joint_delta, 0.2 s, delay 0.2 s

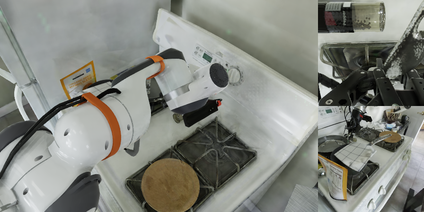R joints -11 40 19 -75 26 116 -92, 742 168 87, 3 58 -81, -99 10 3, 26. Camera 288 -301 791, 44 51 -74, 76 -65 0

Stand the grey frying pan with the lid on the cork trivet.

R501484504470508534492475
